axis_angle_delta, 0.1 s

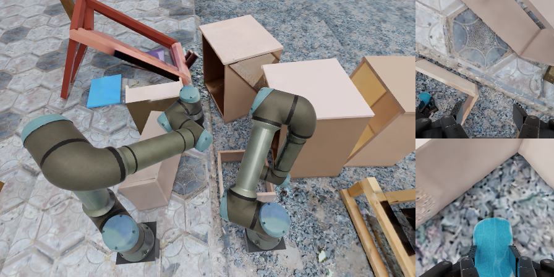R 340 -293 30, -14 11 -98, 63 77 0, 43. L 466 -29 416, 15 -9 -99, 89 44 9, 69. Camera -185 -31 1308, 56 -3 -83, -8 -100 -1

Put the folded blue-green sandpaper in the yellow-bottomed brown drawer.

right position: -0.1 0.0 -2.2; rotation: -0.44 0.79 0.43 0.2; gripper: 4.4
left position: 0.9 -3.8 -2.7; rotation: 0.22 0.24 -0.95 6.4; gripper: 6.7
